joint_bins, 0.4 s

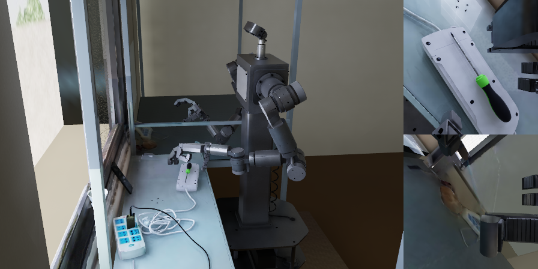R joints -114 90 -140 86 39 115 134, 360 -417 162, 93 3 -36, -15 94 -30, 124, tips -60 -28 152, -103 -169 146, -79 -190 142, -6 -90 64. L joints -62 -90 -71 109 -84 -19 -69, 352 107 66, 1 1 -100, 98 -21 1, 121, tips -61 50 146, -91 185 128, -70 213 122, -11 105 33. Camera 469 1838 865, -9 -93 -34, -99 10 0

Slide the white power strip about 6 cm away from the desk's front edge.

128 128 128 128 128 128 128 255 128 128 128 128 128 128 128 128 128 128 128 128 128 129 131 117 92 132 165 245 128 128 128 128 128 128 128 128 128 128 128 128
